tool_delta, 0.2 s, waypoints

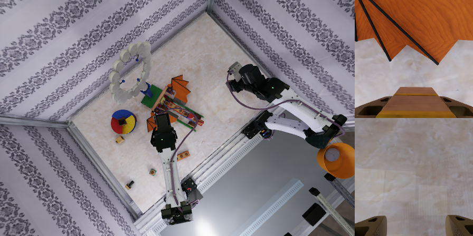R 280 785 290, -26 82 51, 76 -15 63, 48. L -74 813 7, -13 99 10, 95 10 31, 31. Camera 950, -1 99 11, 100 1 0

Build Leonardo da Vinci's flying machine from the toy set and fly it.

R489530481499500508500 L536515488510510477469
